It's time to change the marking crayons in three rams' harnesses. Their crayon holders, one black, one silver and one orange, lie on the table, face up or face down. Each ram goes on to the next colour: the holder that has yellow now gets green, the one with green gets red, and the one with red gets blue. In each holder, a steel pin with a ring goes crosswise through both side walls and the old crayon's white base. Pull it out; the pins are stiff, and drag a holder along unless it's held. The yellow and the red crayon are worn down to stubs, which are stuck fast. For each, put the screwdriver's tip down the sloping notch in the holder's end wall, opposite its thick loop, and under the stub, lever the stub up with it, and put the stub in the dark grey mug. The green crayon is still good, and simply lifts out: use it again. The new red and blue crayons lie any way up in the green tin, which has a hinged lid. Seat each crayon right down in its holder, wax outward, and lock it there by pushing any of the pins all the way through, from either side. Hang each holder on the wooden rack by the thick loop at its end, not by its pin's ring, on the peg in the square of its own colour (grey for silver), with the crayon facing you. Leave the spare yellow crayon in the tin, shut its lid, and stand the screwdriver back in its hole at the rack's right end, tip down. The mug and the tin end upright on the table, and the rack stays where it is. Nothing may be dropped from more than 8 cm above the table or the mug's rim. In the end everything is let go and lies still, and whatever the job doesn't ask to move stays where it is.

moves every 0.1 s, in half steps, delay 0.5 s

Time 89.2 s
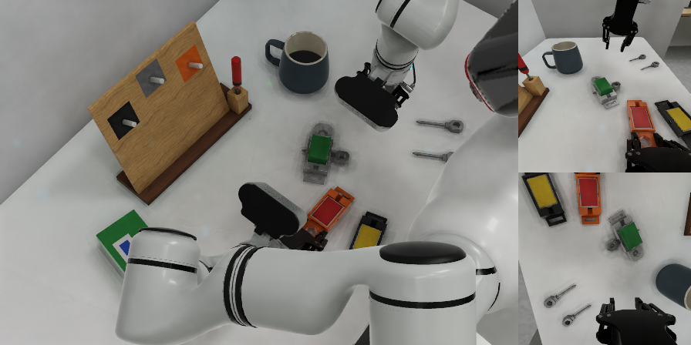C560 R545747434503594533420482557039e573642442 L520765380544571555578500438032e475660318

R450486500508462497500
R450488500508464499500
R452488501510464499500
R452486501510462499500
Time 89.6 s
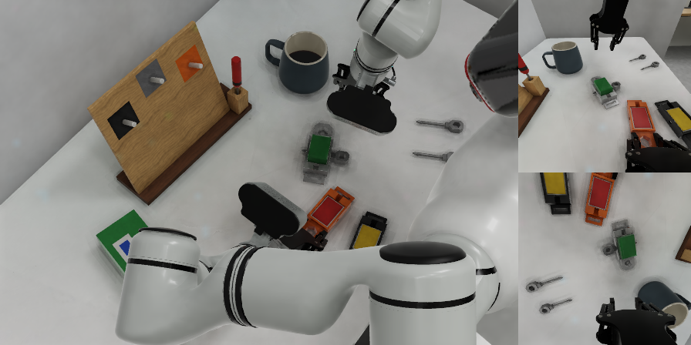C560 R536745434497592539407484532039e567640437 L520765380544571555578500438032e475660318

R452486499510462499500
R452486501510464499500e493498491
R450488500512462499500e493500491
R452488499512464501500
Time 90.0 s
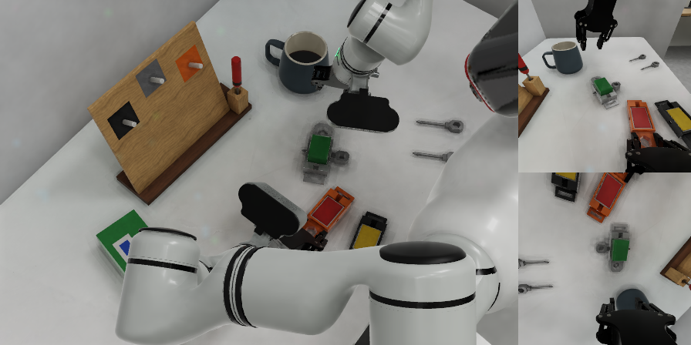C560 R526742435488590543401485505039e563637434 L520765380544571555578500438032e475660318

R452488499514464502500
R452486499514464502500
R450486498516464502500
R450486498516464504500
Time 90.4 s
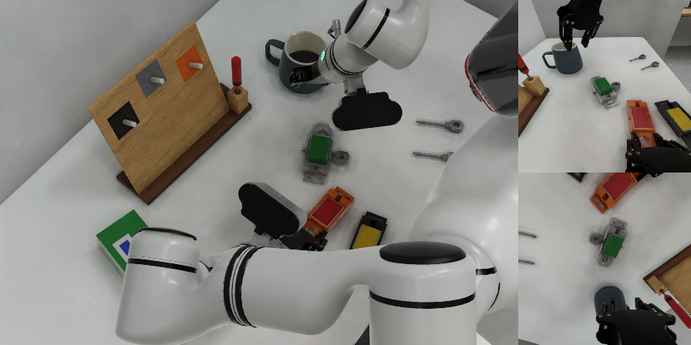C560 R516739435477586545404487476039e560636432 L520765380544571555578500438032e475660318

R454488497516468504500
R464490498514472502500
R470492497512478501500
R482496498506488503500
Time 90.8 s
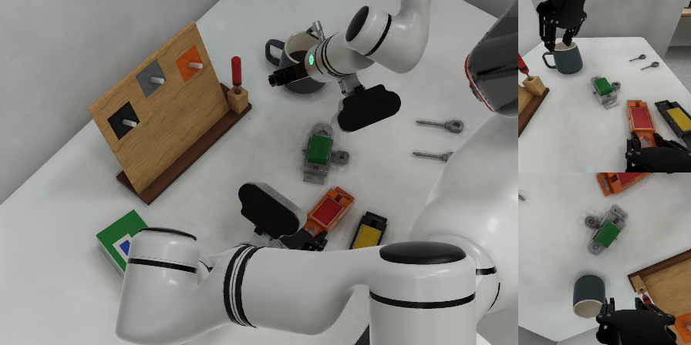C560 R506736436465581547413491451039e559635430 L520765380544571555578500438032e475660318

R484496496506490501500
R486496498506488501500
R482496498506488503500
R486498498506490501500
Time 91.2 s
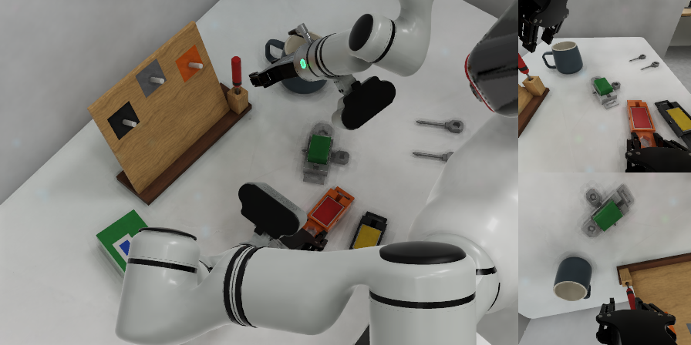C560 R498734436454576547425495434039e558634429 L520765380544571555578500438032e475660318

R486496498506490501500
R484496496506490501500
R488498499506492501500
R492500497
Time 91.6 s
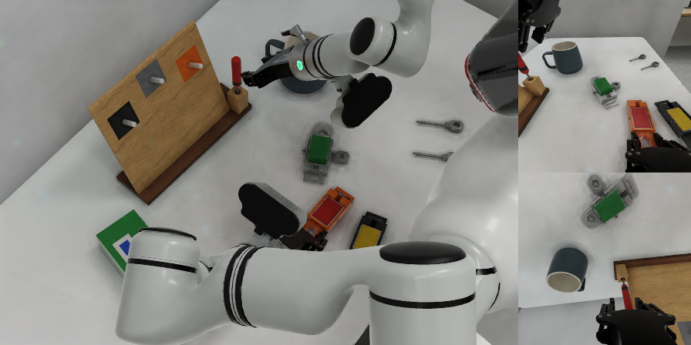C560 R495733436450573546430497429039e557634428 L520765380544571555578500438032e475660318

R496500496
R498500496
hold
hold
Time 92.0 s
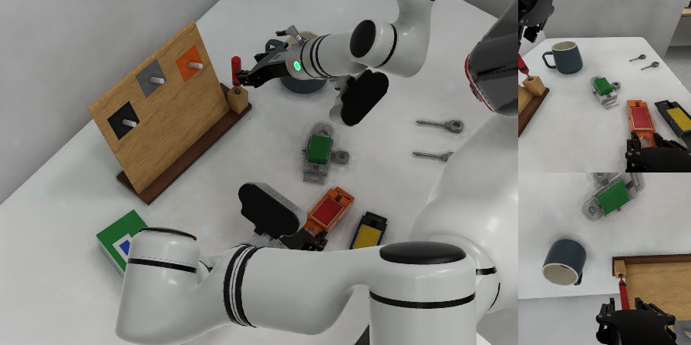C560 R493732436447571546434500425039e557634428 L520765380544571555578500438032e475660318

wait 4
R487516511
R473534521
R473538523
R476536515
R487520509
R500508502
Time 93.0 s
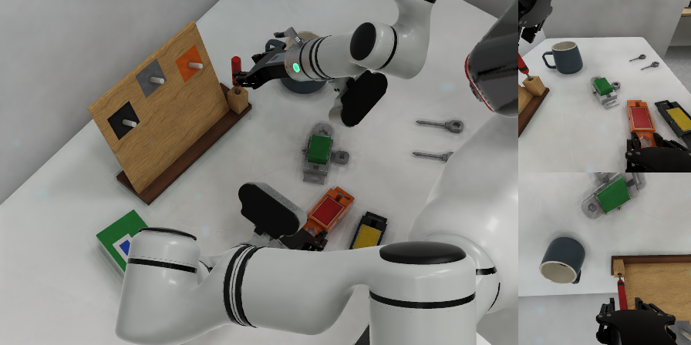C560 R492733436446571546435500424039e556635427 L520765380544571555578500438032e475660318

R502502500498500500467
R502502500500500500467
R502500502500500500480
R500500502500500500492
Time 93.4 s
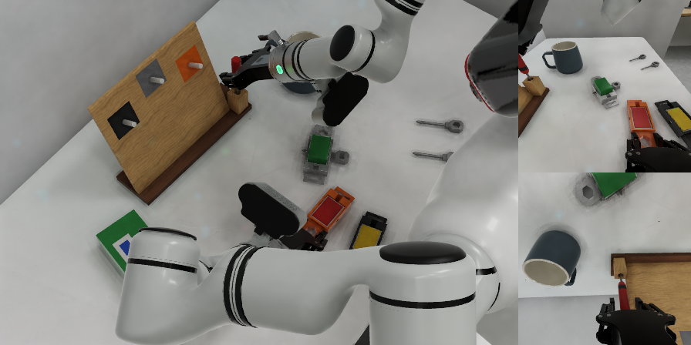C560 R486739440446571546435500424039e556640425 L520765380544571555578500438032e475660318

R500500500500500500492
R500500500500500500492
hold
hold
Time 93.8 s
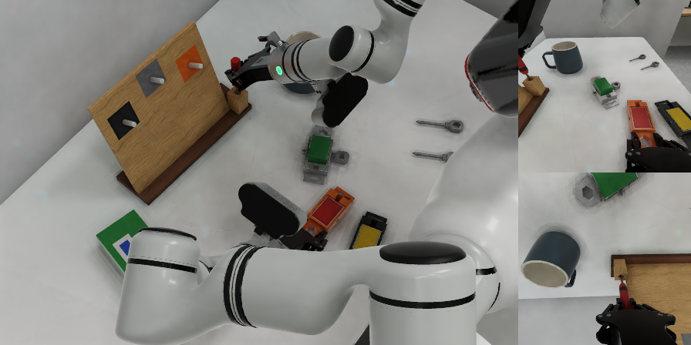C560 R487740440446571546435500424016e556639426 L520765380544571555578500438032e475660318

R500478500
R500456500
R496440504
R498438504
R498436504
R498436504
R502452502498502500490
R506470501496504500490
